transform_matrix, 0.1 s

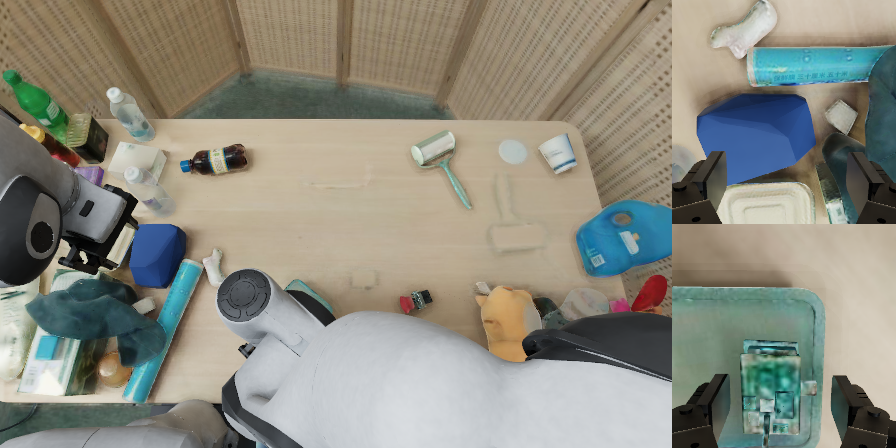R 198 83 70, -4 1 -100, -74 67 4, 54. L 325 333 245, -1 1 -100, -95 30 1, 63. Camera 114 -36 884, 36 0 -93, 1 -100 0
right matrix: -0.670 -0.741 -0.036 0.198 -0.742 0.671 0.013 0.083 0.014 0.036 -0.999 0.070; gripper: 0.054
left matrix: -0.305 -0.952 -0.012 0.325 -0.952 0.305 0.005 0.333 -0.002 0.013 -1.000 0.245; gripper: 0.063

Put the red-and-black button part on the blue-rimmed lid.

right matrix: -0.596 -0.803 0.000 0.206 -0.803 0.596 -0.006 0.056 0.005 -0.003 -1.000 0.126
left matrix: -0.305 -0.952 -0.011 0.325 -0.952 0.305 0.005 0.333 -0.002 0.012 -1.000 0.245
